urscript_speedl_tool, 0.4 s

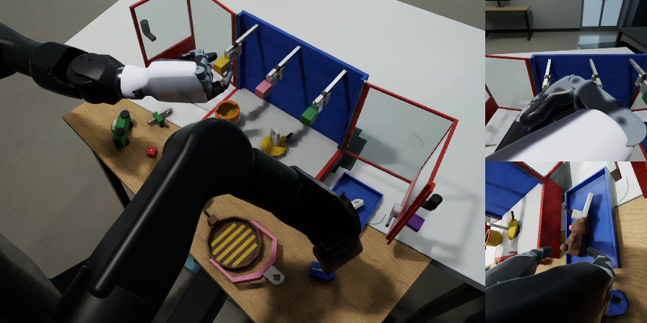R 181 754 335, -3 55 83, 58 69 -44, 50, tips -22 99 166, -25 168 181, -27 98 112, -47 103 114, -63 103 107. L -38 515 541, 61 32 73, 77 0 -64, 31, tips 48 108 158, 49 163 163, 42 111 102, 62 113 95, 78 117 89. Camera 821, 0 84 54, 100 0 0

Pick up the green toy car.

speedl(in_tool([-0.027, -0.002, -0.086, 0.00, -0.04, -0.23]), a=5) # right
rq_move(53) # right
set_thumb([0.000, 0.000, 0.000]) # right
set_index([0.000, 0.000, 0.000]) # right
set_middle([0.000, 0.000, 0.000]) # right
set_ring([0.000, 0.000, 0.000]) # right
set_little([0.000, 0.000, 0.000]) # right
speedl(in_tool([-0.026, -0.070, 0.003, -0.06, -0.32, 0.07]), a=5) # left
rq_move(157) # left
set_thumb([0.000, 0.000, 0.000]) # left
set_index([0.000, 0.000, 0.000]) # left
set_middle([0.000, 0.000, 0.000]) # left
set_ring([0.000, 0.000, 0.000]) # left
set_little([0.000, 0.000, 0.000]) # left
